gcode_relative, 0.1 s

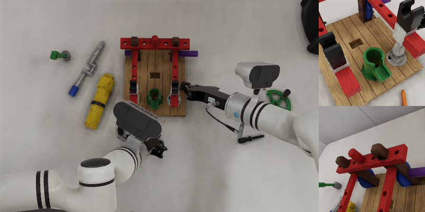R 433 -16 50, 41 72 -56, 35 -69 -63, 0. L 316 46 22, 45 -22 -87, -44 -90 0, 11. Camera 105 10 1018, 27 3 -96, 10 -99 0

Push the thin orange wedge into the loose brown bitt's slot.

T1 G91 G1 X1.9 Y1.9 Z-6.6
T2 G91 G1 X-0.1 Y-0.2 Z4.6 A-0.1 B0.1 C0.0 S0.0
